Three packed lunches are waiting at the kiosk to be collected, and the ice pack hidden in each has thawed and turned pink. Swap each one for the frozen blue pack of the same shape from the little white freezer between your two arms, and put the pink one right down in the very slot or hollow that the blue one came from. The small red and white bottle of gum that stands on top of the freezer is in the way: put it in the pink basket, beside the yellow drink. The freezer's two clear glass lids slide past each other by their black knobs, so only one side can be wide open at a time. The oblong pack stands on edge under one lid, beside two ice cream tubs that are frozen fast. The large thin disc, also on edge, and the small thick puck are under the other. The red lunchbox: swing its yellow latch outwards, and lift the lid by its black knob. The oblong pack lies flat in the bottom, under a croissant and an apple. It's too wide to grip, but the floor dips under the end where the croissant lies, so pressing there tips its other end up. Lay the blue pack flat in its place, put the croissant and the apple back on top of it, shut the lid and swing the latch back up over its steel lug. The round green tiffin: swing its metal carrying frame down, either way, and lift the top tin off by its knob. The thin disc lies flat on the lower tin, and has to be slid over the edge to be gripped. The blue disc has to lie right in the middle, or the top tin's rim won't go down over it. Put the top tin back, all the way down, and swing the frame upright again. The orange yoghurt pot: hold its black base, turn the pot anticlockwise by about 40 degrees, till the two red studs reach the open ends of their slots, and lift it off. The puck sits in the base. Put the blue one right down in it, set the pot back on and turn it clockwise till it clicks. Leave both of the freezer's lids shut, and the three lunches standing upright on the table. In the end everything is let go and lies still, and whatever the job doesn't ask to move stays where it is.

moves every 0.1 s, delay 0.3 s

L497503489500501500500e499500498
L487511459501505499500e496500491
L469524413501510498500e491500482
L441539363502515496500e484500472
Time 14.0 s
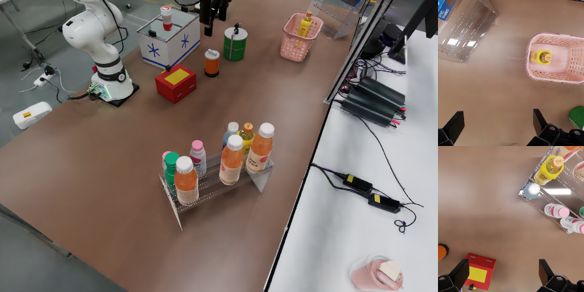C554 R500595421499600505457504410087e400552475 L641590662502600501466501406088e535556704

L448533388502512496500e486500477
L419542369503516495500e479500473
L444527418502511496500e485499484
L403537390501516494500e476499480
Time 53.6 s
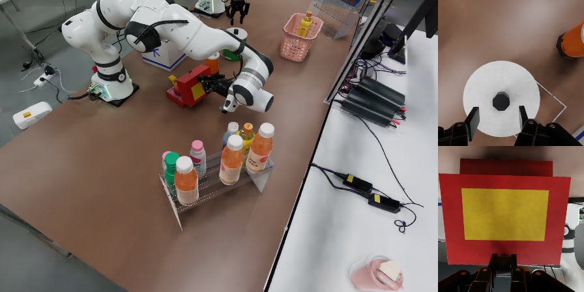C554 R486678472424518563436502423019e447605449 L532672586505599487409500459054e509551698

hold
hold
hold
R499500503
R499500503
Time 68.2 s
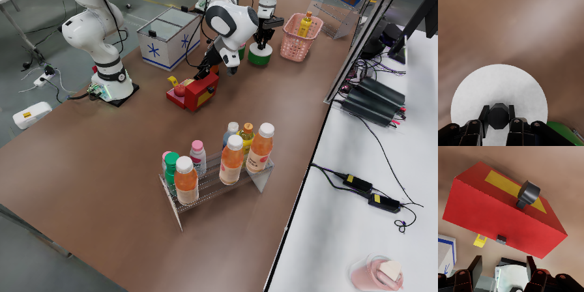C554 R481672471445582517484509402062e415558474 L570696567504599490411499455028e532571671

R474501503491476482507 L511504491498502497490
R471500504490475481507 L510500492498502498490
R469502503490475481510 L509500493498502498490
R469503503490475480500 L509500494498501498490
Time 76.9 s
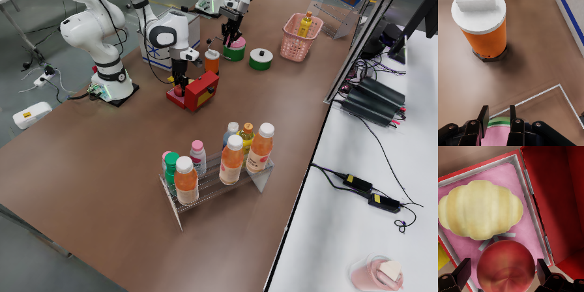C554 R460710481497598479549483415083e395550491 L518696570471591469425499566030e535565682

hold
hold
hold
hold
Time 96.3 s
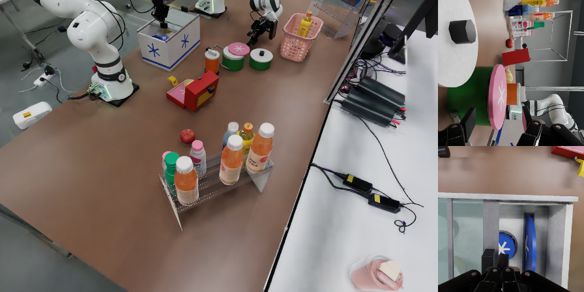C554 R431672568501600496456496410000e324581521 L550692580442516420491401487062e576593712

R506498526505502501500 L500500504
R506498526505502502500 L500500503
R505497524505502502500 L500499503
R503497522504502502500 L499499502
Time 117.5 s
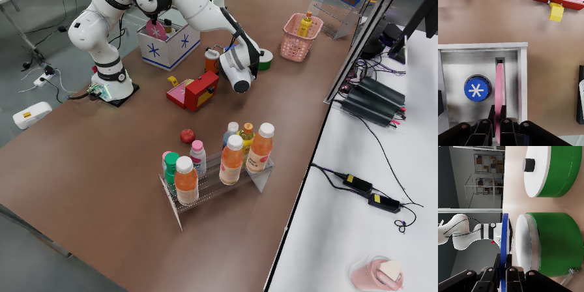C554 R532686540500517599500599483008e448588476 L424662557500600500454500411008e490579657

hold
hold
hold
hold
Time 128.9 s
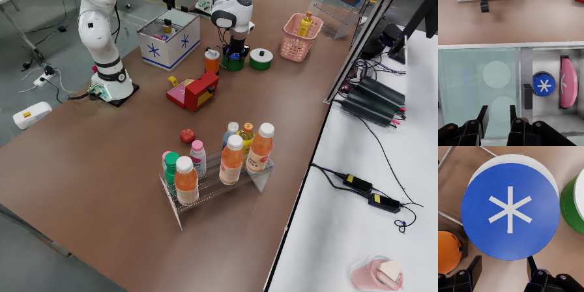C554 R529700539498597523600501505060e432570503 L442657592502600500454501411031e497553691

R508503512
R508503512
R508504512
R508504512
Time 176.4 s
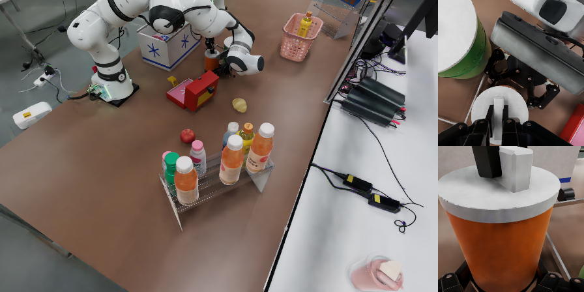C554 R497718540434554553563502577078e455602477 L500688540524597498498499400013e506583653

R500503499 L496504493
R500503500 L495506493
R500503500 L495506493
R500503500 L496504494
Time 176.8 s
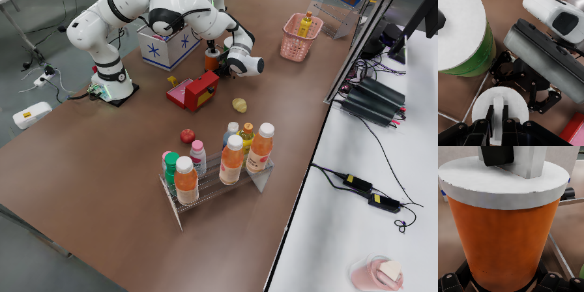C554 R497718539434553554564501577078e455603475 L501686540525597499502499400013e506584652

R500503500 L496501494
R500503500 L497500495
R500503500 L497500496
R500503500 L497500496
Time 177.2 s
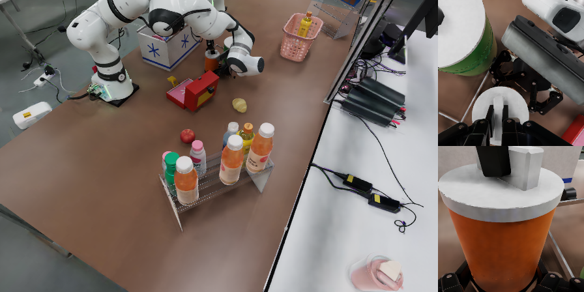C554 R497718539434553553563500578078e455603475 L501688539525597502504501400013e504586651

R500503500 L497500496
R500503500 L497500496
R500503500 L498499497
R500503500 L498499497
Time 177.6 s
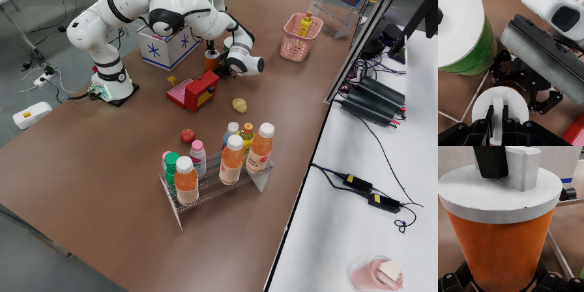C554 R497718539434553553563500578078e455603475 L500688539525597503504502400013e504587650

R500503500 L499499497
R500503500 L499499498
R500503500 L499499498
R500503500 L500499498
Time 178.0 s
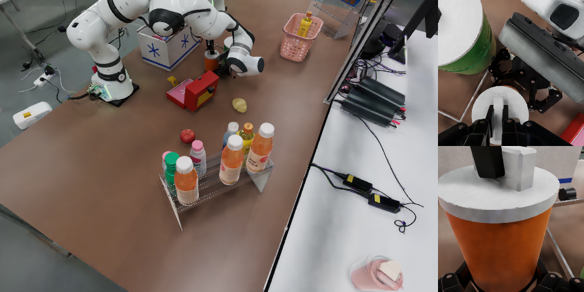C554 R497718539434553553563500578078e455603475 L500688539524597502504502400013e504587650

R500503500
R500503500
R500503500
R500503501
R500503501
R500503501
R500503501
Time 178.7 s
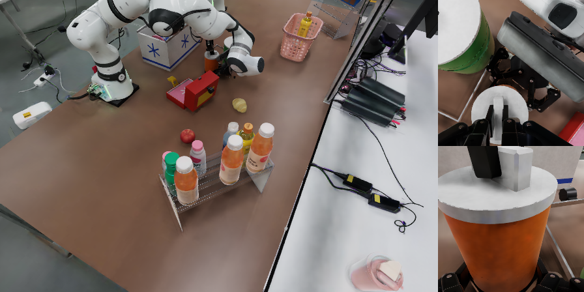C554 R497718539434554553563500578078e455603475 L500688538524597501503501400013e504587650

R500503501 L501496501
R500503501 L501493501
R500503501 L501489501
R500503501 L501484501
R500503501 L501478501
R500503501 L501473501
R500503501 L501474502
R500503501 L502478503
R500503501 L503482504
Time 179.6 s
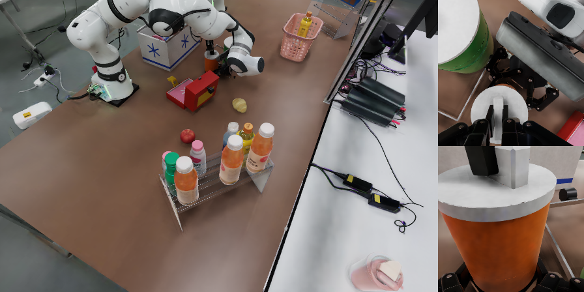C554 R497718539434554553563500578078e455603475 L499687537523597501503500400013e504587650

R500503501 L504486504
R500503501 L504487505
R500503501 L504490506
R500503501 L503493506
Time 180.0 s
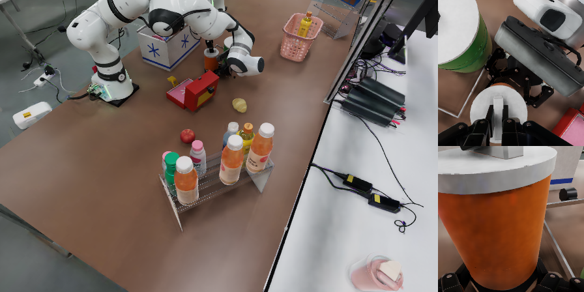C554 R497718539434554553562500578078e455603475 L499684537523597499503499400013e504586651

R500503501 L502497505
R500503501 L501501503
R500503501 L501502502
R500503501 L500503501
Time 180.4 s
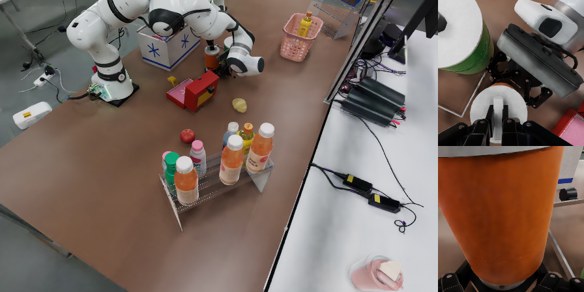C554 R497718539434554553563500578078e455603475 L500681537524597501503500400013e504585651

R500503501 L500502500
R500503501 L500502500
R500503501 L500502500
R500503501 L500502500
R500503501 L500502500
R500503501 L500502500
R500503501 L500502500
R500503501
R500503501
R500503501
R500503501
R500503501 L500486499
R500503501 L500471499
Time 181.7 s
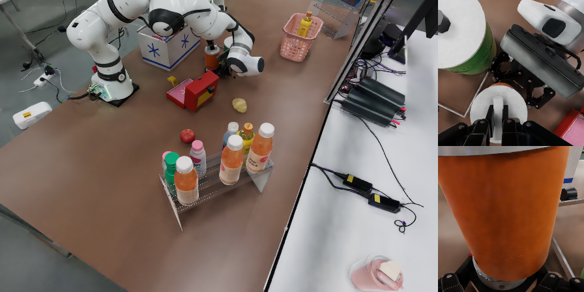C554 R497718539434554553562500578078e455603475 L500681538524597502503501400013e504585652

R500503501 L500469514
R500503501 L499471530
R500503501 L499477545
R500503501 L499485545
R500503501 L500489549499500499490
R500503501 L501491552
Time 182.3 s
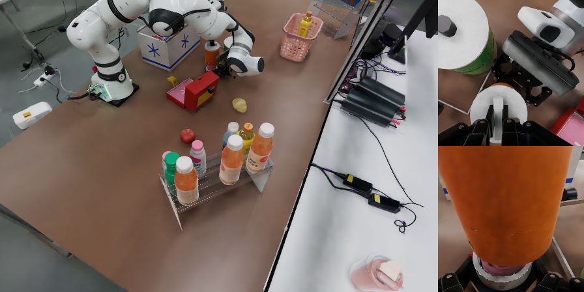C554 R497718539434554553562500578078e455603475 L499675541523597501503501400013e505580655

R500503501 L500491556498498499490
R500503501 L500491548498497499490
R500503501 L503490549497497498490
R500503501 L505490550497497499490
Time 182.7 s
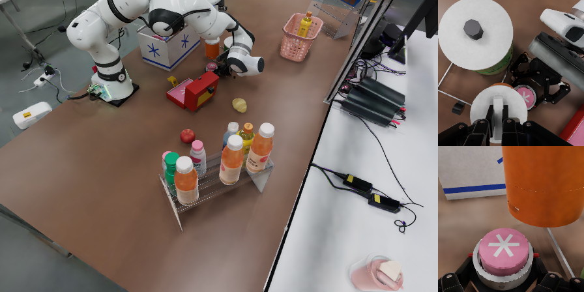C554 R497718539434554553562500578078e455603475 L499673553523597502501502400013e505570664

R500503501 L507491554497498499490
R500503501 L506492546497498499490
R500503501 L510493546497498499490
R500503501 L513495547497498499490
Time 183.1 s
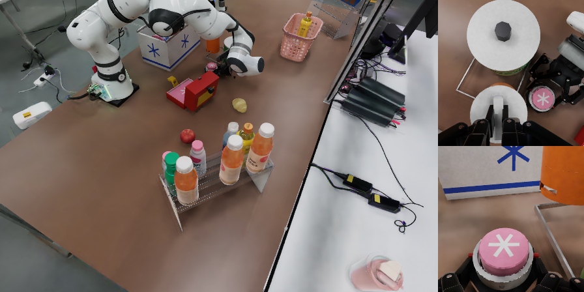C554 R497718539434554553562500578078e455603475 L500672565524597502501501400013e505562674

R500503501 L515497550497498499490
R500503501 L513497541497498499490
R500503501 L515498542497499499490
R500503501 L516498542
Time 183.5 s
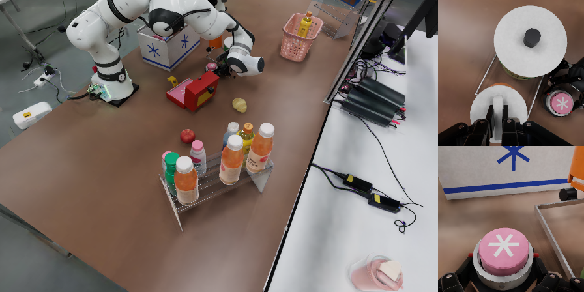C554 R497718539434554553562500578078e455603475 L503673576524597501502501400013e505557682

R500503501 L519500546
R500503501 L516498538
R500503501 L519501537
R500503501 L522505536497501498490
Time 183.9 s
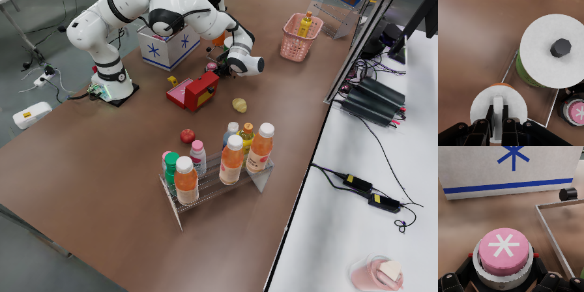C554 R497718539434554553562500578078e455603475 L508675587525597501504500400013e504553691

R500503501 L525509538497501499490
R500503501 L521507531
R500503501 L521511528498501498490
R500503501 L519514524497501498490
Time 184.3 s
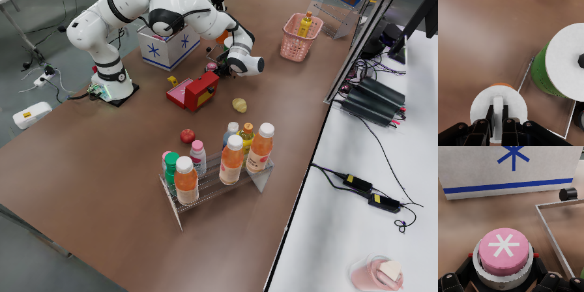C554 R497718539434554553562500578078e455603475 L513678597525597501504500400013e504551698

R500503501 L519516520497502498490
R500503501 L518515518497502497490
R500503501 L514508512498501497490
R500503501 L509507506498501497490
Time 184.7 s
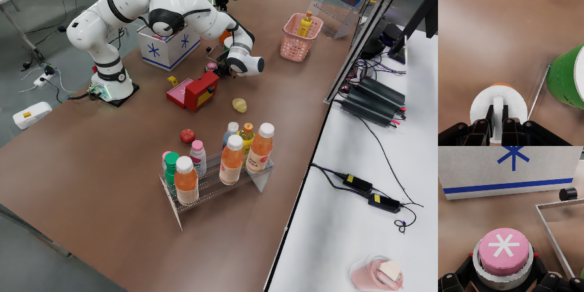C554 R497718539434554553562500578078e455603475 L519685606524597501504500400013e504550701

R500503501 L505506501497501497490
R500503501 L504508498497501498490
R500503501 L503510498497500498490
R500503501 L503511498
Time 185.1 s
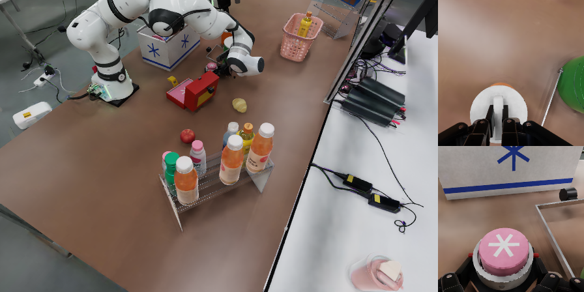C554 R497718539434554553562500578078e455603475 L522689610525597501503500400013e505550701

R500503501 L502510497
R500503501 L502510496
R500503501 L502510496
R500503501 L502509496
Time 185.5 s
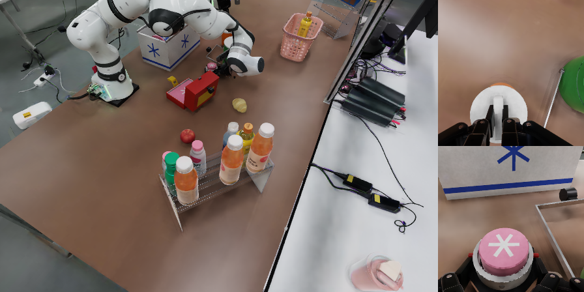C554 R497718539434554553562500578078e455603475 L523691610525597500502499400013e505550700

R500503501 L502507496
R500503501 L502505496
R500503501 L502502496
R500503501 L501501496
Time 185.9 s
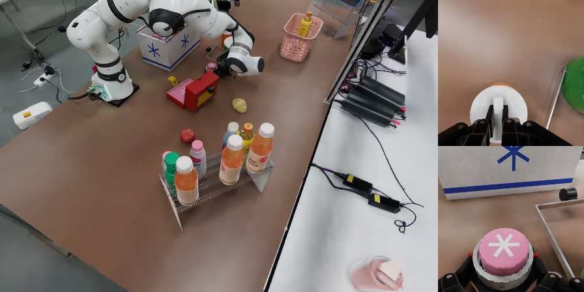C554 R497718539434554553562500578078e455603475 L523693611525597500502499400013e506551699

R500503501 L501501496
R500503501 L501501496
R500503501 L501502496
R500503501 L500502498
R500503501 L500502499
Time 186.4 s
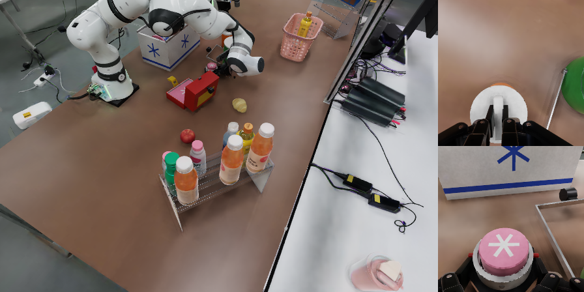C554 R497718539434554553562500578078e455603475 L523694610526597499502499400013e506551698

R500503501 L499502499
R500503501
R500503501
R500503501 L499502500
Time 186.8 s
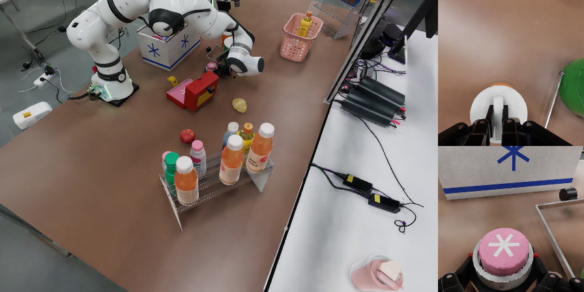C554 R497718539434554553562500578078e455603475 L523694610527596498503497400013e506551698

R500503501
R500503501
R500503501
R500503501
R500503501 L499502500500500500528
R500503501 L499502500500500500528
R500503501 L499502500500500500528
R500503501 L500500501501500500516
R500503501 L501497501
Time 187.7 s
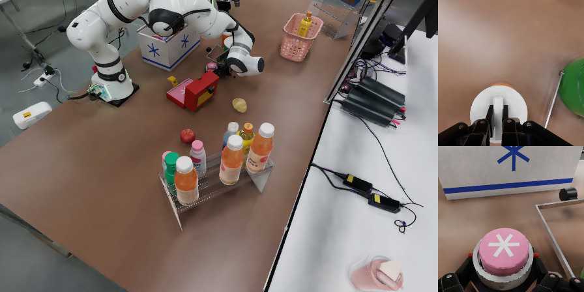C554 R497718539434554553562500578078e455603475 L523694609527596498503497400019e506551698

R500503501 L501497501
R500503501 L501497501
R500503501 L501497501
R500503501 L501497501
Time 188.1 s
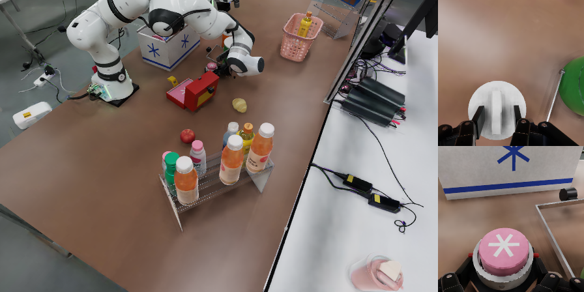C554 R497718539434554553562500578078e455603475 L523695609526596498503497400041e507551697

R500503501 L501497501
R500503501 L501497500
R500503501 L500497499
R500503501 L500487499
R500503501 L499478500
R500501501499501500514 L496472499500502501500
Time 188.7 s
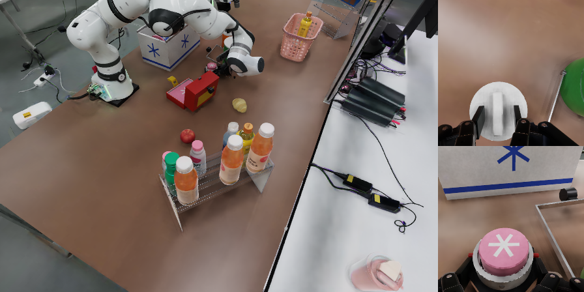C554 R497718539434554553562500578078e455603475 L523695610527596499503498400041e507551697

R500499501499501500509 L494469500500505500500
R500499501499501500509 L483468496501512501500
R500498502500501500505 L472470493503519501500
R505489501 L464471490504524502505
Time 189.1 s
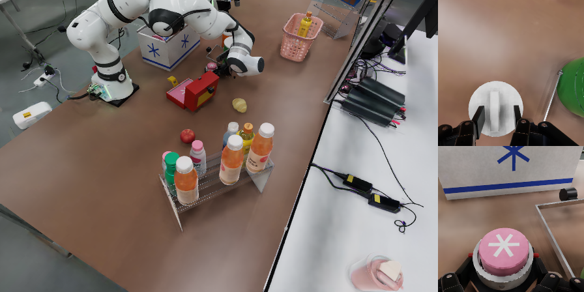C554 R497718539434554552562500578081e455603475 L523690608526597499503498400041e505550699

R509481499 L460473488504526502505
R516476494 L460474487504527502506
R520471490 L461474486504527502500
R524462487499503500500 L462474486505527503500
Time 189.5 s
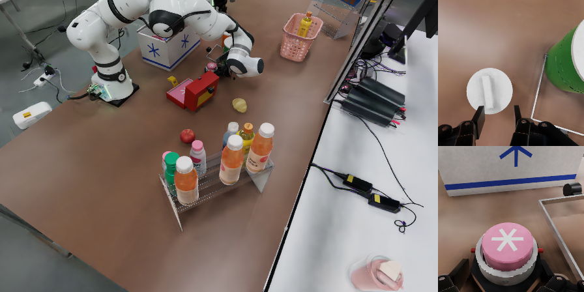C554 R497720537434554552562501578087e455604475 L515684605524597498486501401043e503550702

R527456485497505500500 L463474486505526503500
R518454492492511499500 L463474486505526503505
R507451499487515497500 L463475485505526503505
R497455506485518496500 L461477484505527503506
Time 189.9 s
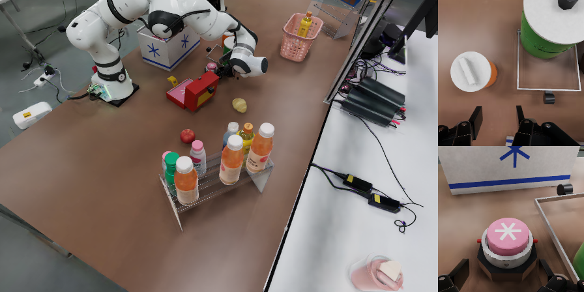C554 R502716533436556553563500577087e455603473 L502677600520598497460505408047e501549703

R489458512484520494500e457422511 L461480483505527503500
R483463514484522494495 L460483482505527503500
R480468514484523494495 L460487481505527504500
R479472512484524495494 L459490479506527504500
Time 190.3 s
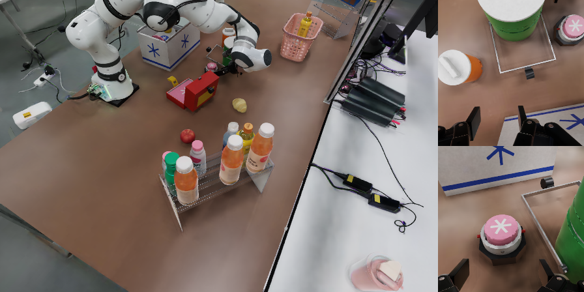C554 R509709531446566552573506568087e450593473 L489669595517598496435509425053e499549703

R480475511484525495500 L459493478506526504500
R481476510484525494492 L458494478507526504507
R482477511484525493493 L458496477507526504507
R483477510484525493494 L457496477507527505508
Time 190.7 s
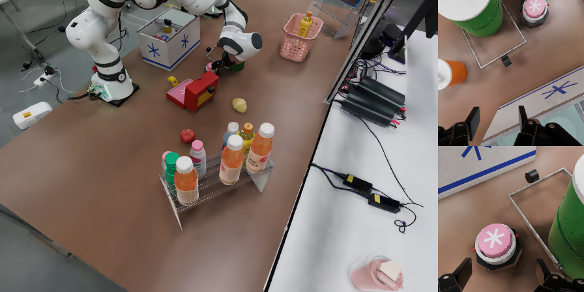C554 R507706533461578549585511551080e441578477 L478664591514599496417510446053e498550700

R483476509484525493500 L457497476506527505500
R484476508484525493500 L458497477506527505500
R485477506484525493500 L458497477506526505500
R485477503484525493500 L458496477506526505511
